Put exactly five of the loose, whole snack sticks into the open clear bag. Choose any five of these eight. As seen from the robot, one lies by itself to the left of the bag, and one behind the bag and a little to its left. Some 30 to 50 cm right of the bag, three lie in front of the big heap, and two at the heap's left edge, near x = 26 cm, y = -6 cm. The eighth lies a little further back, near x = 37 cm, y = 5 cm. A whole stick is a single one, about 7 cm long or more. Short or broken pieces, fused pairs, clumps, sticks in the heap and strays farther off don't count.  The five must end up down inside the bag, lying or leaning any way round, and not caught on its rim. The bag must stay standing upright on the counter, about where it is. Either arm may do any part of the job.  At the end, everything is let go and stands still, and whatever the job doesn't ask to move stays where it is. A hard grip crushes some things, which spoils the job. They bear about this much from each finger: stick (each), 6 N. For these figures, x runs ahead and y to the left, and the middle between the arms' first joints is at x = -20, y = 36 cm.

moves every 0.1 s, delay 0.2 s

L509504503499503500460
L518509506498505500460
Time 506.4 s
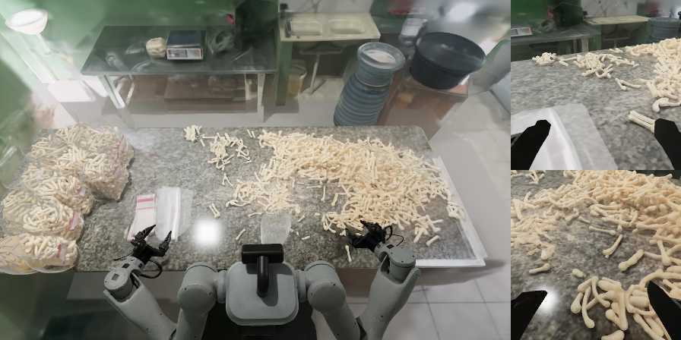C558 R601768350469558576593500538082e586771242 L397768347533530590594501466083e430776238

L533515511497510500460e493491492
L542520515497513501476e489489492
L551526516496515502489
L556528518496516502500
L558527519496517502500
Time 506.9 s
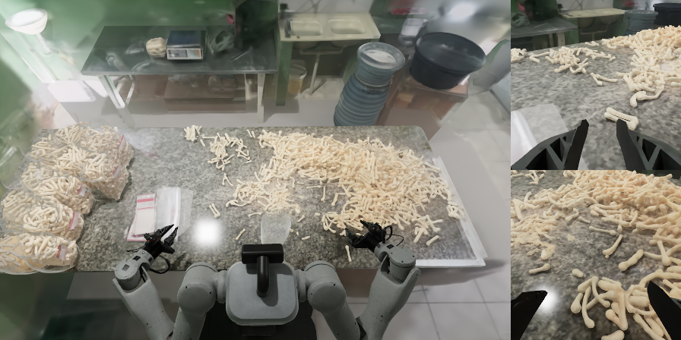C558 R601768350469558576593500538082e586771242 L411775352545533583588500452026e427774237

L558525520497518503500e475499516
L557524520497518503500e473500522
L557527519497517503500
L557526520498517503500
L557525520498518503500
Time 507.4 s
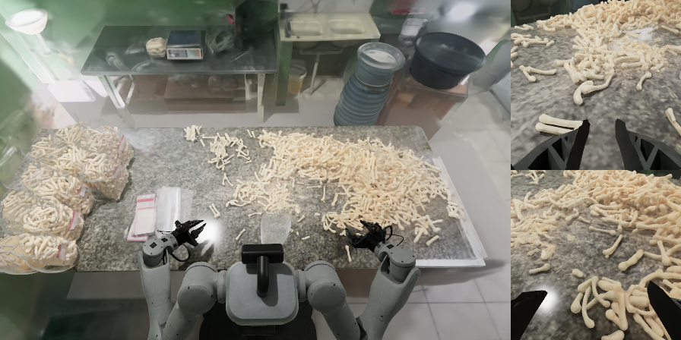C558 R601768350469558576593500538082e586771242 L440789362565542563570500428025e417774246

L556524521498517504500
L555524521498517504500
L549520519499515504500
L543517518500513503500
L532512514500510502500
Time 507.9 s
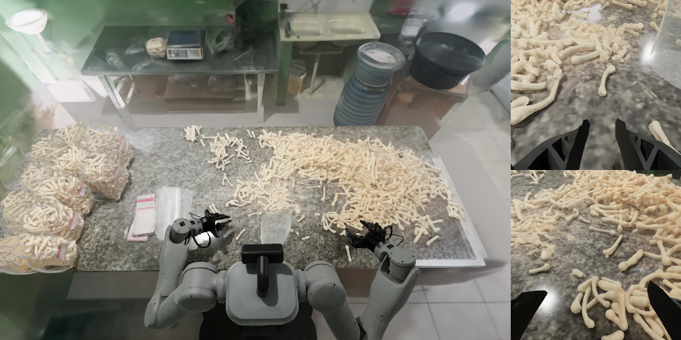C558 R601768350469558576593500538082e586771242 L468804372578549539545499411025e409778267

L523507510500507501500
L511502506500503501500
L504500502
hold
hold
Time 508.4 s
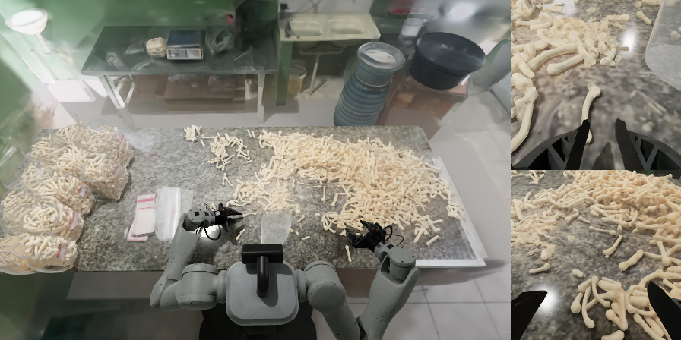C558 R601768350469558576593500538082e586771242 L480809377581552528533500406025e410781281

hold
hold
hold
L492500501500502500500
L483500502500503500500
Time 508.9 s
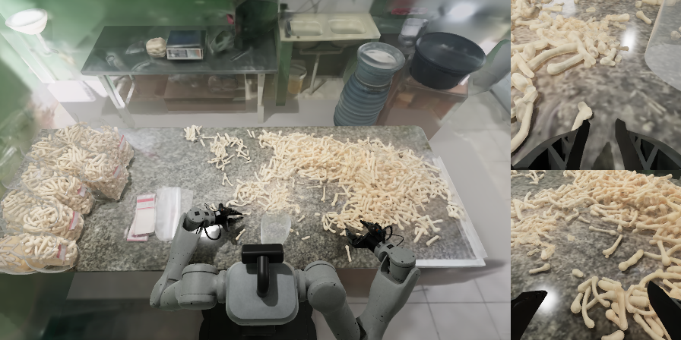C558 R601768350469558576593500538082e586771242 L480809377581552528533500406025e409781281

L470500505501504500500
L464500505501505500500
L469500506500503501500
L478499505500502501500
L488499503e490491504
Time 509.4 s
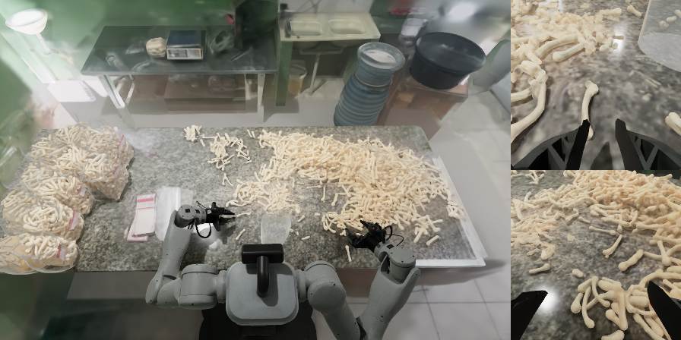C558 R601768350469558576593500538082e586771242 L469809377583551522526500403025e406778284

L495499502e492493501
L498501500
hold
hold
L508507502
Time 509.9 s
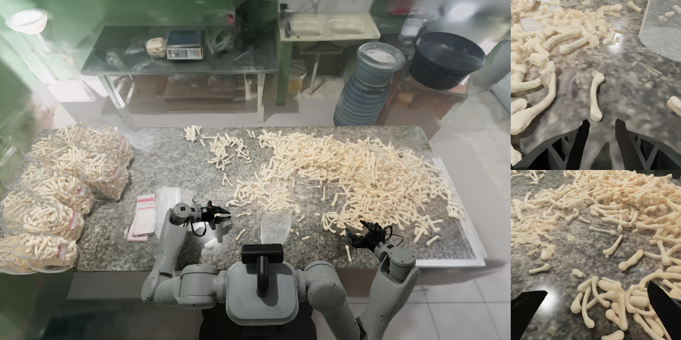C558 R601768350469558576593500538082e586771242 L465809378583552521524500403025e403775286

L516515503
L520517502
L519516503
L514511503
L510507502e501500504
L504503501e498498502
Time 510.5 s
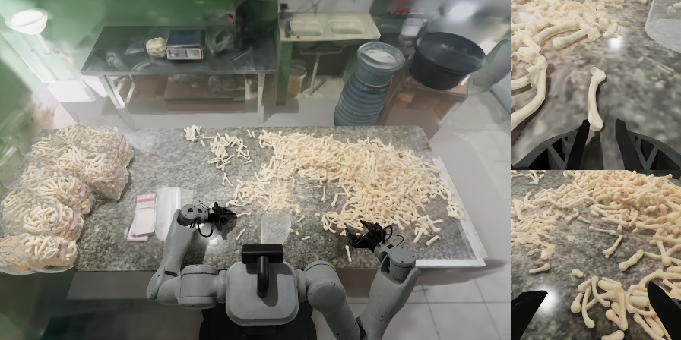C558 R601768350469558576593500538082e586771242 L473816379583552521524500403025e406778287

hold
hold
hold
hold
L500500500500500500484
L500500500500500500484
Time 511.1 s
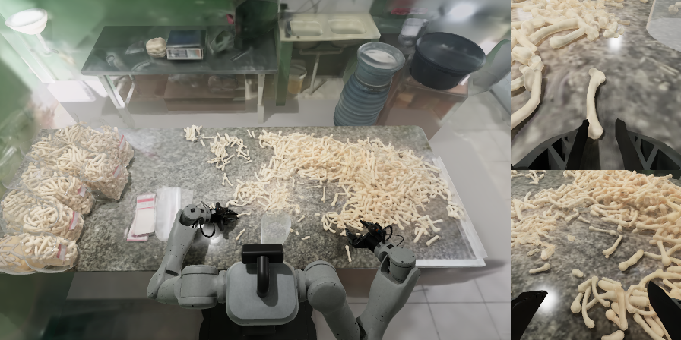C558 R601768350469558576593500538082e586771242 L474817380583552521524500403025e406778288

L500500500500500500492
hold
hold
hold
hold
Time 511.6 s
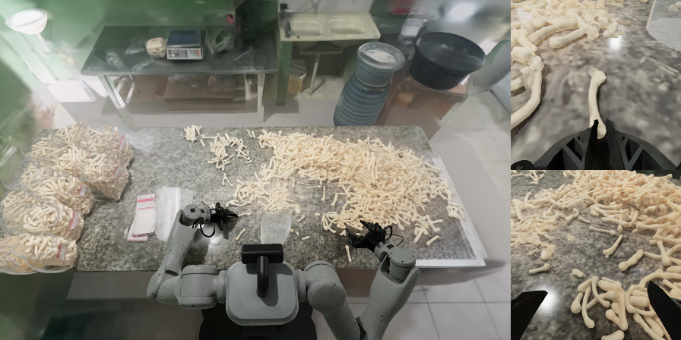C558 R601768350469558576593500538082e586771242 L474817380583552521524500403011e406778288

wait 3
L500489500499501502500
L500478500499502504500
L502458500500504507500
L502446499499506509500
L505436499500508512500
L507432498500508514500
L511429496502510516500e483452550
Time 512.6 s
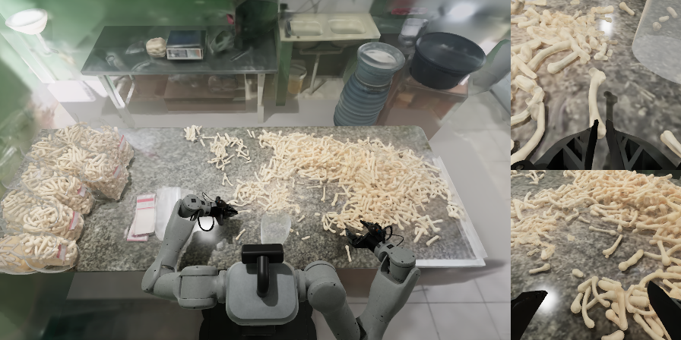C558 R601768350469558576593500538082e586771242 L475800378578562513518497402011e401771296

L514431495502511518500e489443555
L518435491503511520500
L525437489504512520500
L530446484505513522500
L534452481506513525500e528382540
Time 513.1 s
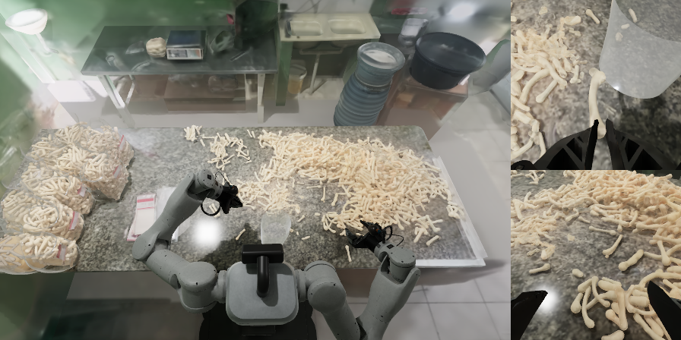C558 R601768350469558576593500538082e586771242 L483769372557582498501496400011e398745320

L544462475507514527500e548362527
L548471472509514530500e572358513
L546483472510512530500e585376501
L543493475511511527500e591403491
L529500485509508517500
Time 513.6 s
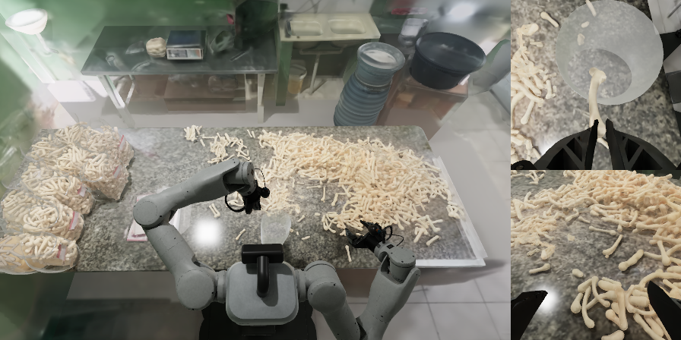C558 R601768350469558576593500538082e586771242 L503753360523597491480496402011e413699336

L519503490505505510500
L509503495502502505500e521488495
L503501499
hold
hold
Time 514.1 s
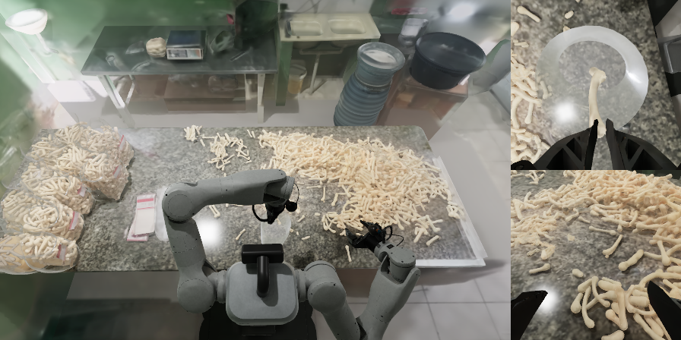C558 R601768350469558576593500538082e586771242 L515753353500600499470499405011e439675334

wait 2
L500512500
L500523500
L499541497
L500552498
L502559495
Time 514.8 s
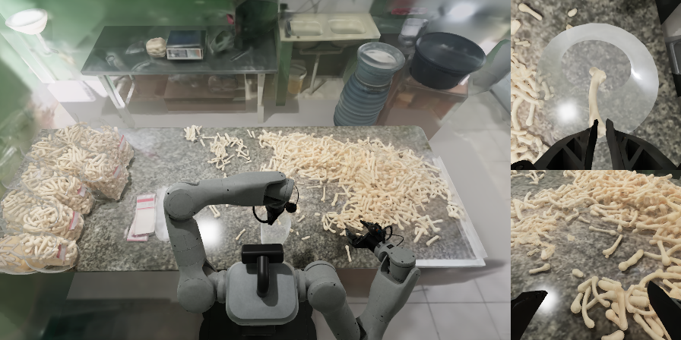C558 R601768350469558576593500538082e586771242 L516759354501600501470501405011e440678336

L505560493
L503555492
L501549493
L500535494e511512507
L500523495e511501501
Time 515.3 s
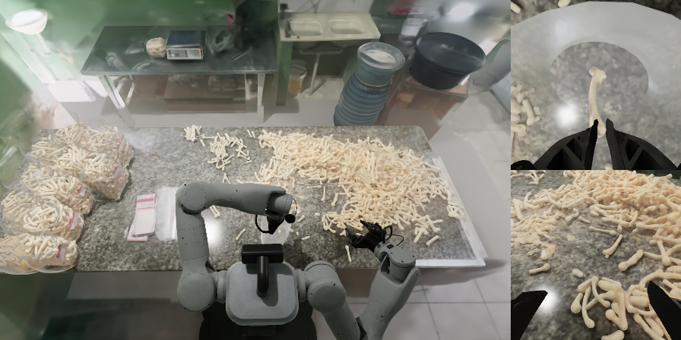C558 R601768350469558576593500538082e586771242 L518787354500600501470501405011e445689344

L499510500500500501509
L499503500500500500509
L500500500500500500506
hold
hold
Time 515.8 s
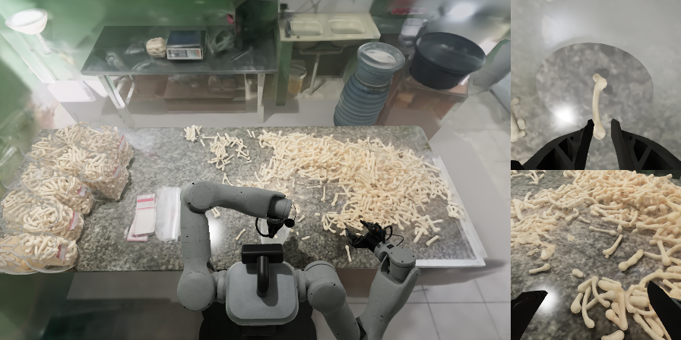C558 R601768350469558576593500538082e586771242 L518795353500600500470500405019e448692346

hold
hold
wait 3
R507510497500499500460 L499490500
R514519494501498500460 L499479500
R526536489501497502461 L496461501501499498500
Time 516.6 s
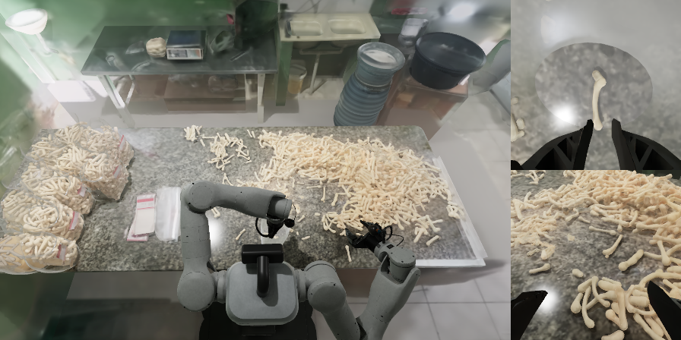C558 R602768350469558576592500538075e586770242 L518794352500600499470499405020e447691345

R534547486502495502479e504485487 L492449501500499497500e484460473
R540556483501495503492e512480489 L481442501500497494500e467458465
R542561480499494502500 L469441503501496493500
R539555482500495503500 L457451500499494489500
R537549485501496503500e525489514 L448461499499492486500
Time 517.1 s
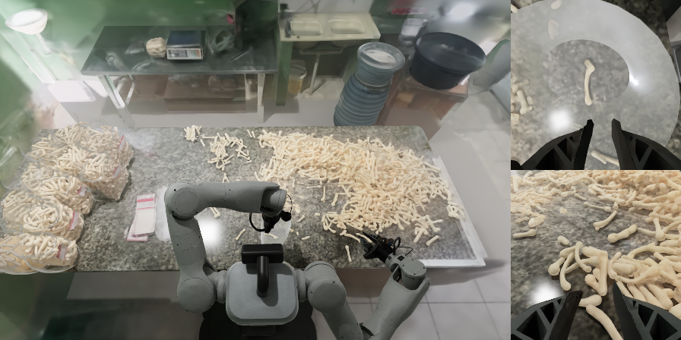C558 R617789344461554575588498547030e588766239 L512773350505600497473498404020e436678334

R527536490501497502500e524485510 L441474496498491484500
R519528490499498501500 L439483495498491484500e419531442
R509514495 L444492494497491485500e432541444
R503504500e508487497 L451496496499492486500
Re509482494 L465499497499494489500
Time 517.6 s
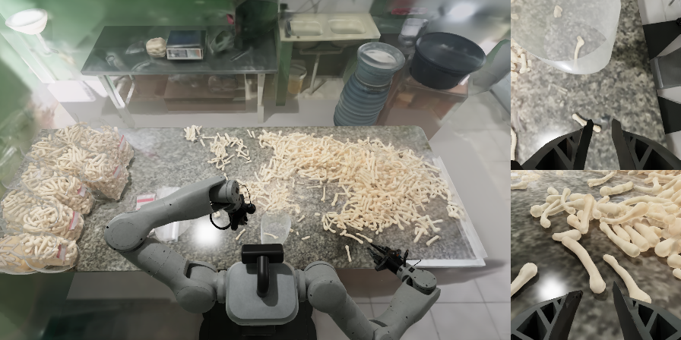C558 R631808338455552573585500553030e597762245 L484758348529596495485499401020e400683311

R499503497 L478499497500496492500
R500502498 L490500499500498496500
hold
hold
hold
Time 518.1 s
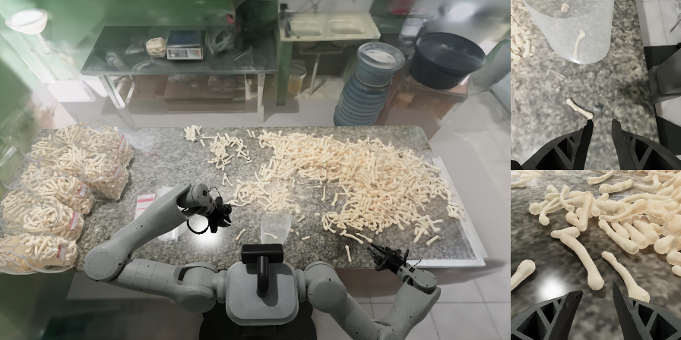C558 R631809338454552572585500553030e599759244 L470758346542591496493499400020e385699295

hold
hold
hold
hold
R495507507
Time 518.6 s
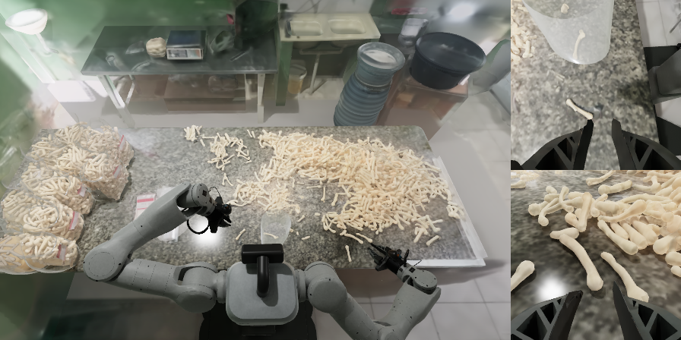C558 R632808338454551573585500553030e599758244 L470758346542591496493499400020e385700295

R491515513
R488516517
R489516517e505498505
R492511513e506495503
R494510505
R497505502
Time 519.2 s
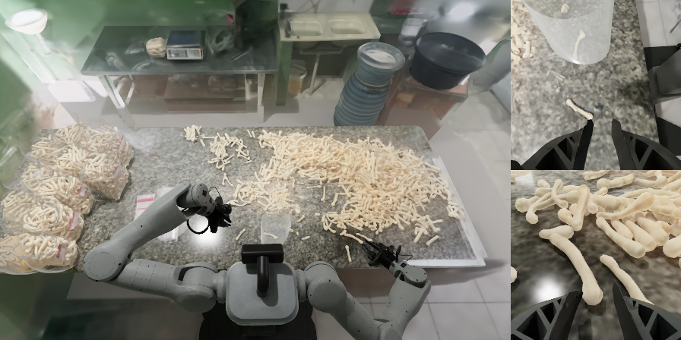C558 R628815345455551573585499553030e600759246 L470758347542591496493499400020e385700295

R499500502
hold
hold
R500499501500500500484
R500499501500500500484
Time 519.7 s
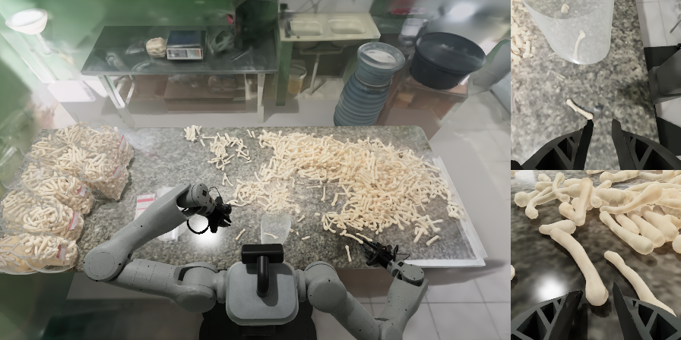C558 R626817345454552572585500553030e601759246 L470758347542591496493499400020e385700295

R500499501500500500492
hold
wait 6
R499489500499498499500
R499478500498497499500
R496461501496493497500
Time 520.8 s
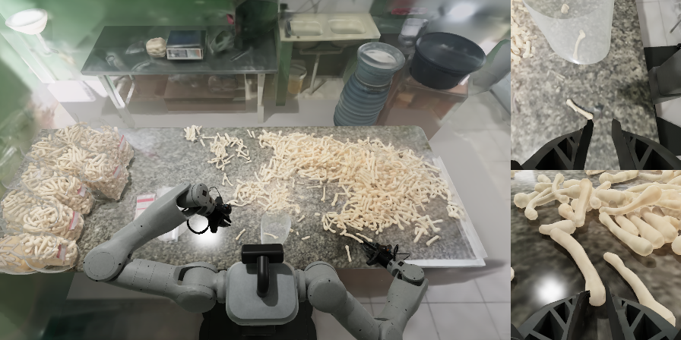C558 R626816346454552572584500554017e601758247 L470758347542591496493499400020e385700295

R493450502495490496500
R487442509495487495500e521463503
R481441511494486494500e522460508
R470447515493484493500
R464451520494483494500
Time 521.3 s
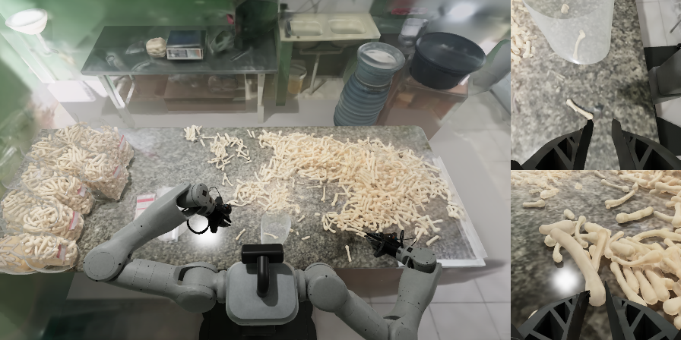C558 R622792349447560560575500566017e608747248 L470758347542591496493499400020e385700295

R457460526496482494500
R453467530497483494500
R448474529497483495500
R446477529497483495500
R444479525497482493500
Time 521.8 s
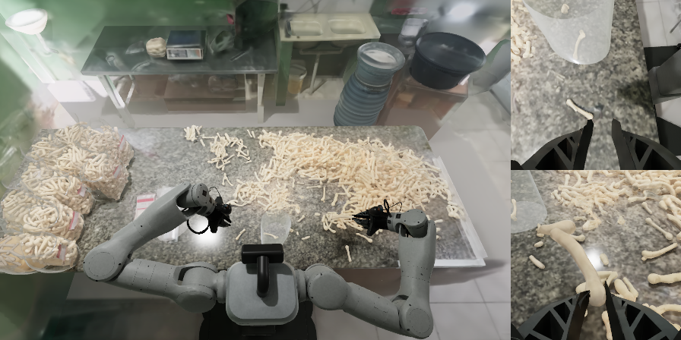C558 R600770361439571536551500586017e618734262 L470758347542591496493499400020e385700295

R443478521497482491500
R442478514497482488500
R442477509497481487500
R443477502497482485500
R444478498498482483500
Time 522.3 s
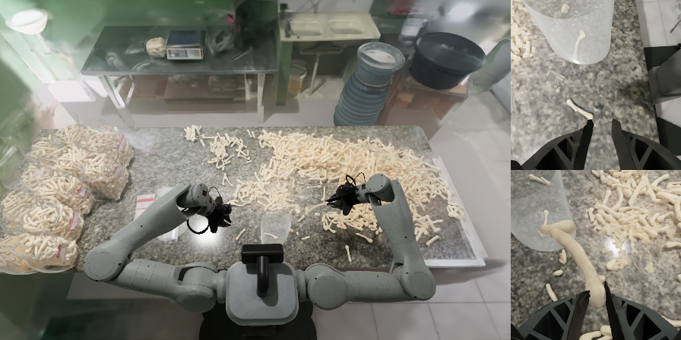C558 R571759371444582512522500598017e621721287 L470758347542591496493499400020e385700295

R445478491500482482500e480447541
R449479487501484480500
R449482484502483480500
R448485483503483480500
R454493485503485482500
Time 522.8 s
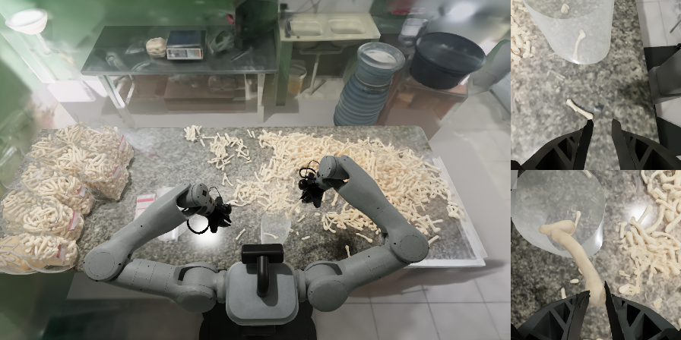C558 R542748367472596497490500600017e611698310 L470758347542591496493499400020e385700295

R459500487504486484500e452456518
R474510492502492490500e466469508
R490516497502496494500
R498511499
R499504498
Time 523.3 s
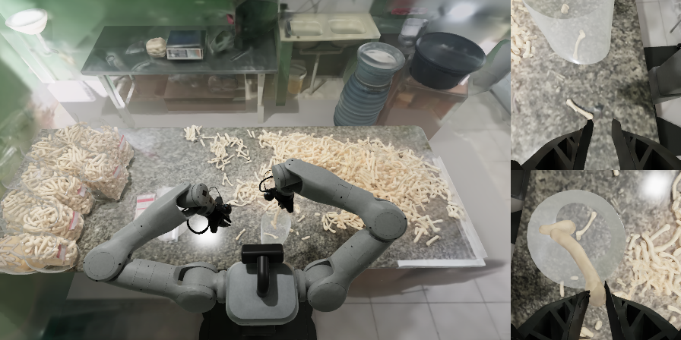C558 R522747361499600500469499595017e591678320 L470758347542591496493499400020e385700295

hold
hold
R500513500
R499525500
R500541498
R499552497e498509512
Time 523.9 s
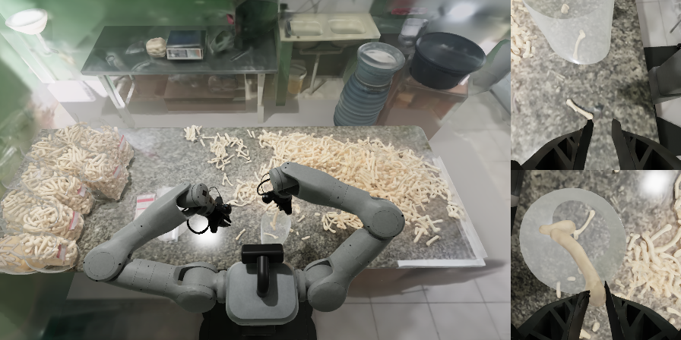C558 R521752361500600501468499595017e590679322 L470758347542591496493499400020e385700295

R498558490e496511514
R499558486
R499554487
R499548489
R500534493
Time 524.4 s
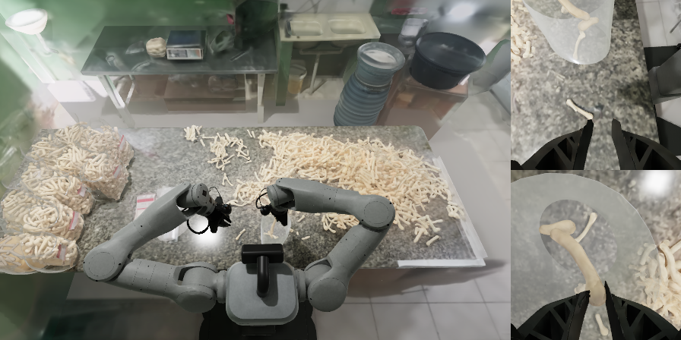C558 R520778359500600502468498595017e589685329 L470758347542591496493499400020e385700295

R501523495e493502507
R501511498499500500508e494496502
R502503500500500499508
R500500500500500500505
hold
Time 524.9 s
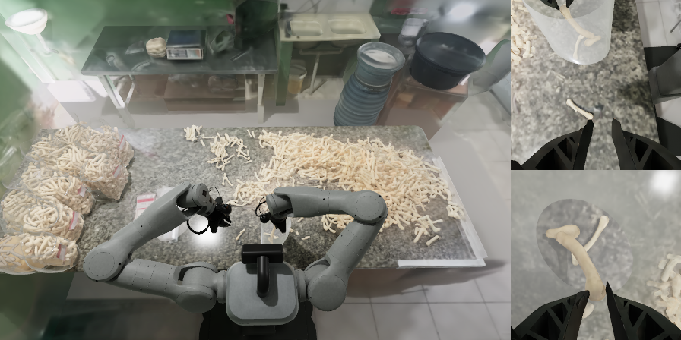C558 R519791357500600500468500595021e587690334 L470758347542591496493499400020e385700295

hold
hold
hold
hold
hold
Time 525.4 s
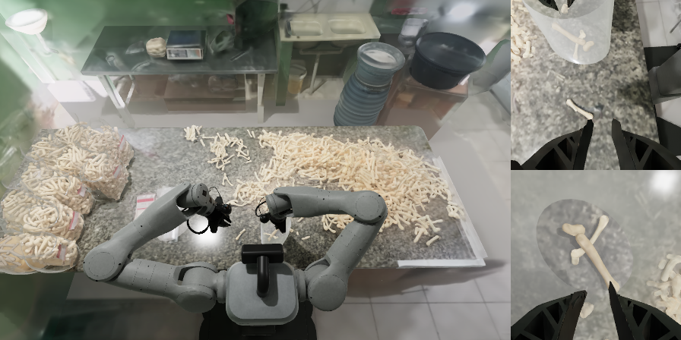C558 R519791357500600500468500595024e588690333 L470758347542591496493499400020e385700295

hold
R501488500
R502475500500501500500
R508458497500504502500
R514446494500507504500
R527447488500514508500e539488443
R539453482500519510500e549504430
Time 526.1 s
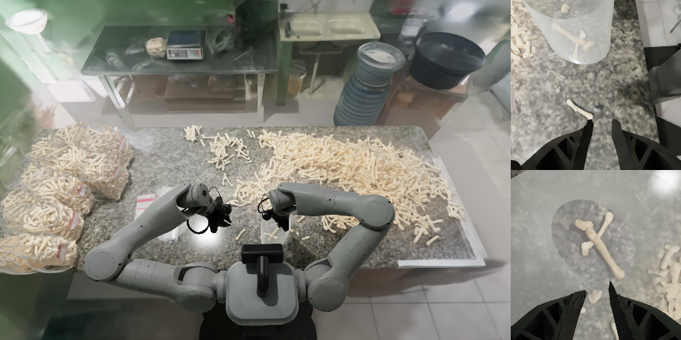C558 R522779355498600498472502596024e593687325 L470758347542591496493499400020e385700295

R548467477500522512500
R549477476501523513500
R549487473502524514500
R548492473504524514500e509540397
R553496469505527516500e477498366
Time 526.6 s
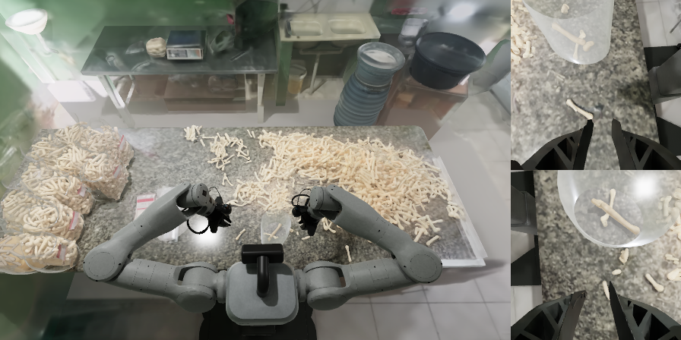C558 R545760345480598501508501600024e616697291 L470758347542591496493499400020e385700295

R568498463507535520500e450489341
R579502459511544526500e428501328
R583505456515550532500e412518332
R580512457521554534500e402534349
R574518458524554533500e401544378
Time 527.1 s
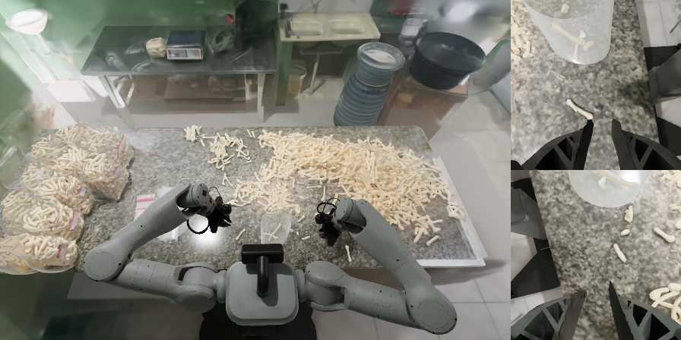C558 R566761335477597506530501595024e610696259 L470758347542591496493499400020e385700295

R565529463525550529500e409549410
R556536468523544522500e425546442
R542543475518536514500e444539467
R532546482513529509500
R524550487513526507500
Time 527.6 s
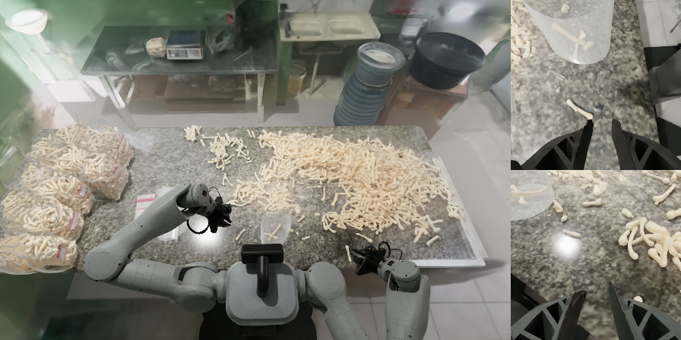C558 R597773320467575557585498552024e577710217 L470758347542591496493499400020e385700295

R520555489513526505500
R512555493512523504500
R506553496510519503500
R502540498507513503500
R500528499505509502500
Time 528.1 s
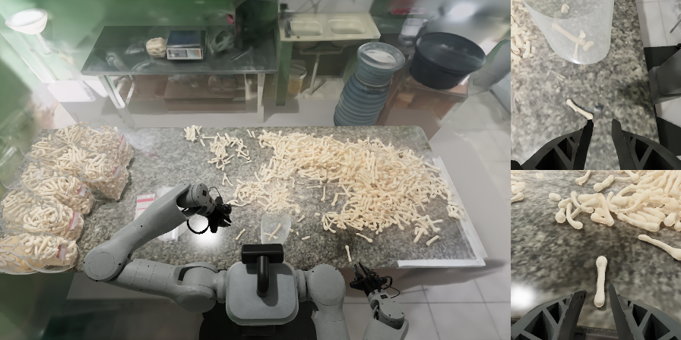C558 R608799315494557582600498509024e559729211 L470758347542591496493499400020e385700295

R501514499503505500500
R500504499
Re502496499
R501501498
R500502498
